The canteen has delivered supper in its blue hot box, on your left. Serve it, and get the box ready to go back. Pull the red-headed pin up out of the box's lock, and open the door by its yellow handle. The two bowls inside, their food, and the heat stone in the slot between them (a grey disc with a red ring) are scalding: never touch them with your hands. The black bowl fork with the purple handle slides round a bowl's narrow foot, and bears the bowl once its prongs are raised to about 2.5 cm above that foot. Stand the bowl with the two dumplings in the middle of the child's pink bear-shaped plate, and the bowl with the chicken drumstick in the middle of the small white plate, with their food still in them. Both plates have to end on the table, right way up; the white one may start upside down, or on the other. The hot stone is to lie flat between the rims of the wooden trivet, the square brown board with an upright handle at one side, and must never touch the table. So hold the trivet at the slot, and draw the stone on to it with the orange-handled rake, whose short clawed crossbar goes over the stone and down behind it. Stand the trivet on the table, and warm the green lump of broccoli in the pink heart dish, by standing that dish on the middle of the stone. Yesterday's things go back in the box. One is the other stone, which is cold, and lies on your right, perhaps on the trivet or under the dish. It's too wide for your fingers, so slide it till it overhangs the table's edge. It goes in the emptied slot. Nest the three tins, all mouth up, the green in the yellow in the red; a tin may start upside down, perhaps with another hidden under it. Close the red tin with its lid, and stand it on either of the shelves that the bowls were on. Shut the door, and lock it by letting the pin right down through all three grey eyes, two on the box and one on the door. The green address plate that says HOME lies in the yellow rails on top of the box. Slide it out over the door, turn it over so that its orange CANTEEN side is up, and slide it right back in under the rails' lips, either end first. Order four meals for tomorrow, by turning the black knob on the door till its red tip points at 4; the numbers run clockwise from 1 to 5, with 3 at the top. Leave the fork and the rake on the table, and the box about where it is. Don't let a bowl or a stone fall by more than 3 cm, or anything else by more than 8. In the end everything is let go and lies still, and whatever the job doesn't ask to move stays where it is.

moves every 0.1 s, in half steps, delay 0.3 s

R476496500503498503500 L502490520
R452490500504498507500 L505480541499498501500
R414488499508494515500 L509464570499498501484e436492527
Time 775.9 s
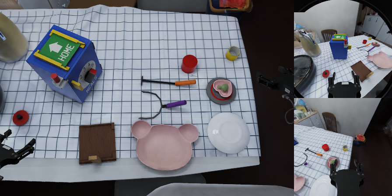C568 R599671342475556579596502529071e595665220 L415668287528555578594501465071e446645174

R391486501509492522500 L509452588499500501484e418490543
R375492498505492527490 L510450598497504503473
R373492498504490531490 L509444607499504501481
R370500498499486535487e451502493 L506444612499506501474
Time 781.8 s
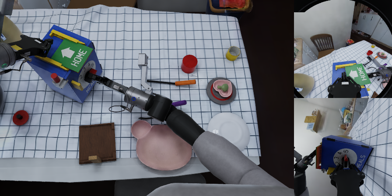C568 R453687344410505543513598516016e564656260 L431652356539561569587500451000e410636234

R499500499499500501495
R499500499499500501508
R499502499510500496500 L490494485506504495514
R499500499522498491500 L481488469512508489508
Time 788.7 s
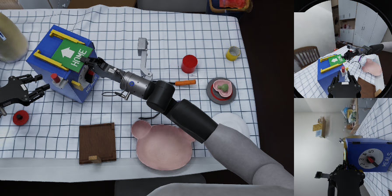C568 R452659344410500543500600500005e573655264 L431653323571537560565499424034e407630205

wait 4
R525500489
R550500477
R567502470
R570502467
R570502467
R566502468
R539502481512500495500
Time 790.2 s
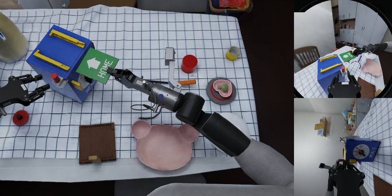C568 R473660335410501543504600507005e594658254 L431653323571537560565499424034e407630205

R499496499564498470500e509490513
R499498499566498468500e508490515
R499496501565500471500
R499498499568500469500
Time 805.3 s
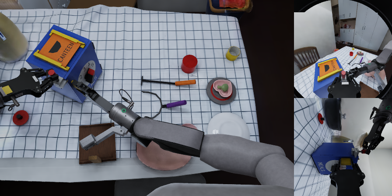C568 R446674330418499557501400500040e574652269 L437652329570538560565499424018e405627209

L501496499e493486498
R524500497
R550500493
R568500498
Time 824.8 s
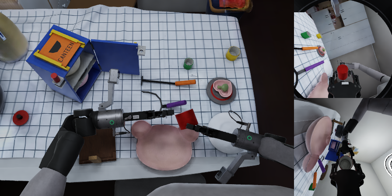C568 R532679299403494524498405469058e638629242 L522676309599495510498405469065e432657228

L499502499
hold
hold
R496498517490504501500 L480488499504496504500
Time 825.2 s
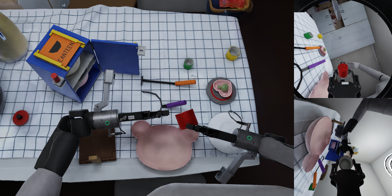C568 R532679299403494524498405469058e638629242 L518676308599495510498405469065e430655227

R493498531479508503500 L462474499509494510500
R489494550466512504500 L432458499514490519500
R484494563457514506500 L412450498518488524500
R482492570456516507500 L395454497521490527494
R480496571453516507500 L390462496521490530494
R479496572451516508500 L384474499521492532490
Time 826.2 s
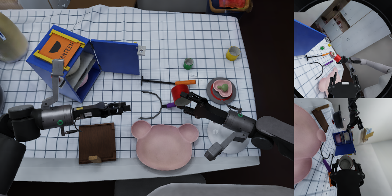C568 R528680322411508544505404527058e635631246 L485663309595521525531419449057e410637214

R482512573451516506500e467526526 L378534498517496531494
R482516573450518507500 L380542497517496531492
R480518571453518507500 L381544499515496529495
R480520571453518507500 L385550497513494526493
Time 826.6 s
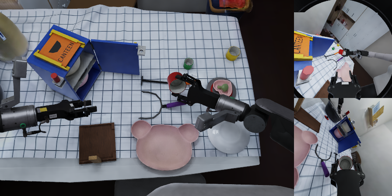C568 R525683336416523549515422561058e631635251 L460664309587537532549438439049e402623208

R480522571450518507500 L387554499513492526495
R480524571450518507500 L390558499513490526494
R479524572451518506500 L391560498511490525495
R480524568456518504500 L391564498510488523500e496490504
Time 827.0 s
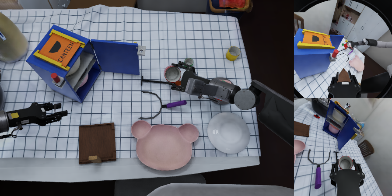C568 R522689350421538549528452583058e622639259 L437674309576551540562458434042e401618206

R481522563460518506500e426508547 L392564499508486525500e495492507
R486518547470512505500e440506535 L393566496504484526500
R487512533479510503500 L394566498506482524500
R492508524486508502500 L405560499503480521500
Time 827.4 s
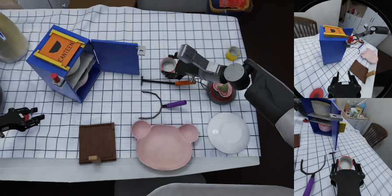C568 R519696363426552543541484590058e610640269 L414686309563559551573477436037e401618205

R492502515491504502500 L415554498500480518500
R497500508 L438538499500486516500
R496498504 L455528500499488511500
R496496501 L473518500501492507500
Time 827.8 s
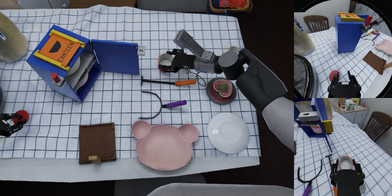C568 R518700369428557540547498588058e602641274 L393698309544567559584493446037e401620206

R496496501 L480514499501494504500
R497496500 L490510498
R497496500 L497504500
R496496501
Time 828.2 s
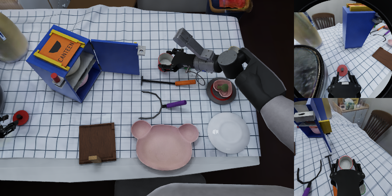C568 R518700370428557540548499588058e601641274 L384703309535570563588500452037e402621207

R496498501
hold
R497496500
R497496500
R497496500
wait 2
R494512502499500499500
R491528505497500497500
R491528502
R494520500
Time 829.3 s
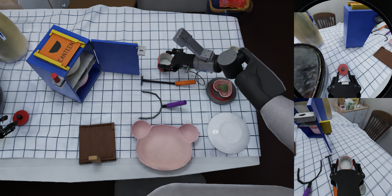C568 R517700370428557540548500588058e600641275 L384704309534570563588500453037e402622207

R497510500
R499506499
R499504499
R499504499
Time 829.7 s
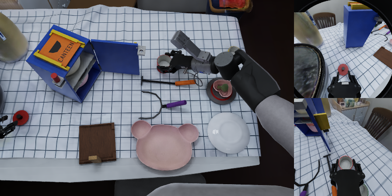C568 R517704371429558539548500588058e597641275 L384704309534570563588500453037e402622207

R499504499
R500504497
R500504497
R500504497
R500504497
R500504497
R499504499
R499504499499498499514
R500504497499498499508
R500500500500500500505
R498494504
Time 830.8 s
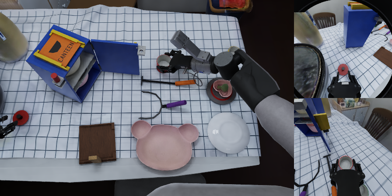C568 R516705371429558539548500588059e597641276 L384704309534570563588500453037e402622207

R498494504
R500494503
R516474494
R532454485
R540456488
R536466492
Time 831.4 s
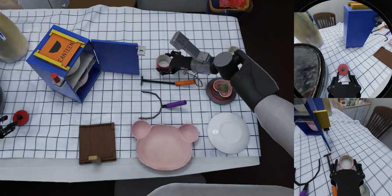C568 R517705369429559538547500588066e598641275 L384704309534570563588500453037e402622207

R544476498504506502500
R555482505507508502500
R583484506507514502500
R607478509508518503500
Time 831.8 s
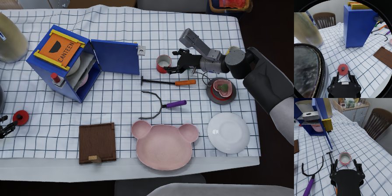C568 R524697367429559539548499588066e607640272 L384704309534570563588500453037e402622207

R623476512507520502500
R627476510507522502500e551498446
R627476513505524503500e543500446
R628484515502528506500
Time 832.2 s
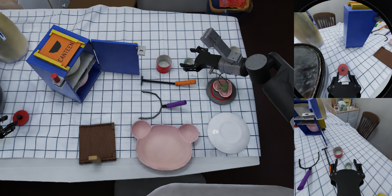C568 R541694369433556549556496582066e617639264 L384704309534570563588500453037e402622207

R628496520500530506500
R626506522497530505500
R611526522494528502500
R596542524492526499500
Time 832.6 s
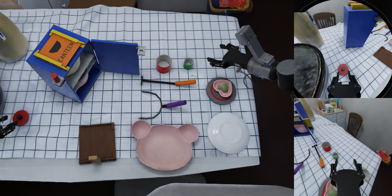C568 R567690372441553562570496571066e626638255 L384704309534570563588500453037e402622207

R563542519494518500500
R539534516497512500500e481516509
R520522514497508500500e483514507
R511516509499506501500
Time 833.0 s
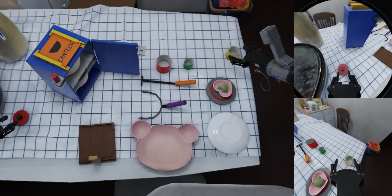C568 R588696376453555569582499557066e627638253 L384704309534570563588500453037e402622207

R505506506
R502498506
R501496504
R500494503
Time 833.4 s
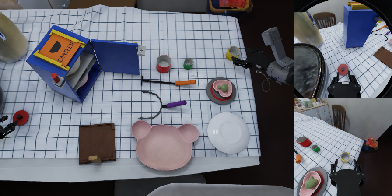C568 R592702377457557570585500553066e625640254 L384704309534570563588500453037e402622207

R500494503
R500494503
R500494503
R501496504
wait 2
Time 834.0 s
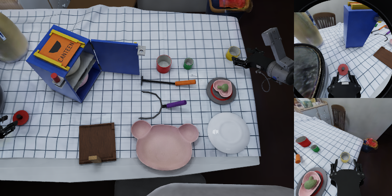C568 R592702378457557570585500553066e625640254 L384704309534570563588500453037e402622207

hold
hold
R489508515
R481518527
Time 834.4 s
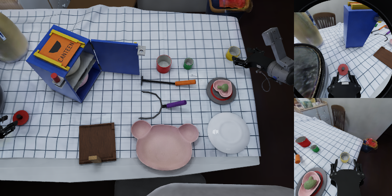C568 R592702378457557570585500552066e624640255 L384704309534570563588500453037e402622207

R476520530499500501494
R480518529500500500494
R485512522500500500492
R486510515500500500494
R494504508500500500489
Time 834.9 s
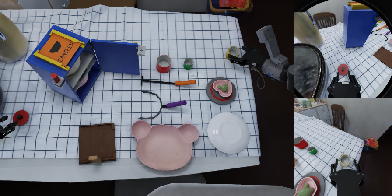C568 R589705383457557570585500552063e620641260 L384704309534570563588500453037e402622207

R497502503500500500489
R500500500500500500489
R500502500500500500489
R500502500500500500489
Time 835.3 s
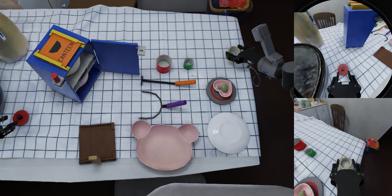C568 R587706385457557570585500552051e616641263 L384704309534570563588500453037e402622207

R500502500500500500494
R500502500500500500494
R499502499500500500494
R499502499500500500504
